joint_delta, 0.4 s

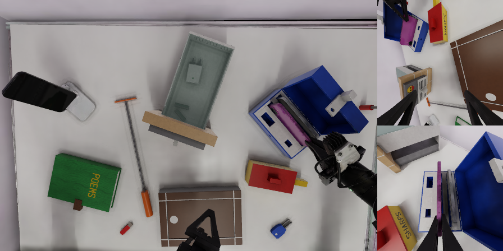R joints 4 106 64 -9 -24 -27, 452 -291 97, 54 46 -71, 65 -76 0, 8. L joints -60 111 97 -42 -12 52, 279 -19 177, 44 -36 -82, -81 22 -54, 84. Camera 537 8 599, -8 2 -100, 0 -100 -2

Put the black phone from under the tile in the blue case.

R499515487528498499492 L500456433506498438494
